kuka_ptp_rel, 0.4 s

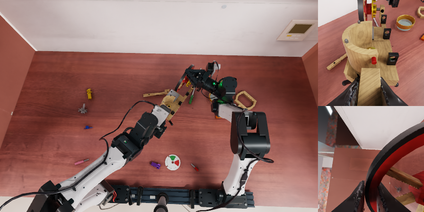R joints 1 124 66 65 -57 95, 509 -89 208, 51 86 7, 6 5 -100, 14. L joints -39 73 42 -4 -8 2, 311 20 186, 71 -42 -57, -56 -82 -10, 20. Camera 47 17 934, 38 2 -93, 4 -100 -1

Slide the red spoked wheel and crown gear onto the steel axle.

R: PTP_REL {A1 0.11, A2 -0.08, A3 -0.23, A4 0.15, A5 0.34, A6 -0.18}
R: GRIP(29.8)
L: PTP_REL {A1 -0.20, A2 0.00, A3 -0.15, A4 0.23, A5 -0.12, A6 -0.10}
L: GRIP(0.0)
